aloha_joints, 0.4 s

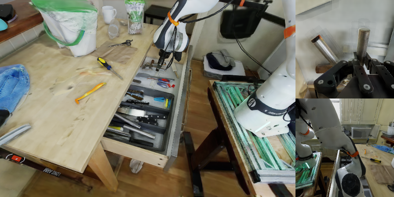R joints -50 43 3 -118 35 171 -70, 398 -449 -165, 22 -5 -97, 22 97 0, 19. Camera 498 367 448, -4 -66 -75, -100 -1 6
[-0.868, 0.759, 0.051, -2.056, 0.614, 2.981, -1.217, 0.22]

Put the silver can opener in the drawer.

[-0.868, 0.764, 0.050, -2.050, 0.610, 2.977, -1.212, 0.00]
